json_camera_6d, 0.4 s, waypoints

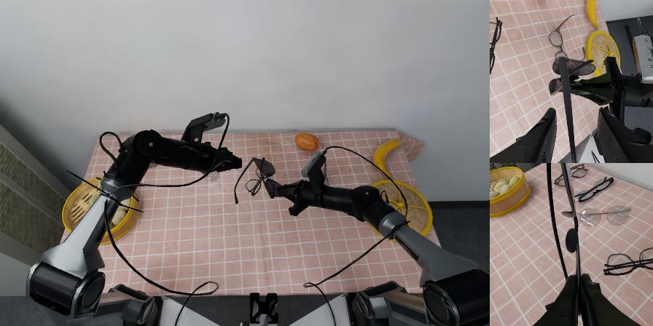R 104 75 811, -75 -6 66, 57 -57 59, 3. L -30 2 707, 73 14 67, 68 -10 -73, 32. Camera 923, -1 -56 -83
{"right": {"position": [0.104, 0.075, 0.811], "rotation": [-0.338, -0.818, -0.466, 0.567, -0.572, 0.593], "gripper": 0.003}, "left": {"position": [-0.030, 0.002, 0.707], "rotation": [0.038, -0.985, 0.166, 0.679, -0.096, -0.728], "gripper": 0.032}}

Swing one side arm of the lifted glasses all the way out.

{"right": {"position": [0.106, 0.083, 0.796], "rotation": [-0.010, -0.990, -0.138, 0.645, -0.112, 0.756], "gripper": 0.000}, "left": {"position": [-0.063, -0.013, 0.722], "rotation": [0.059, -0.998, -0.031, 0.760, 0.065, -0.647], "gripper": 0.032}}
